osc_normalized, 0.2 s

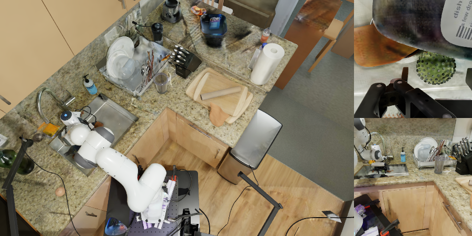R 466 556 59, 11 10 -99, -75 67 -2, 80. Camera -203 -154 1617, 45 0 -89, 0 -100 0

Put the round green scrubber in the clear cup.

[-0.008, -0.006, -0.077, -0.007, 0.001, -0.002, -0.80]
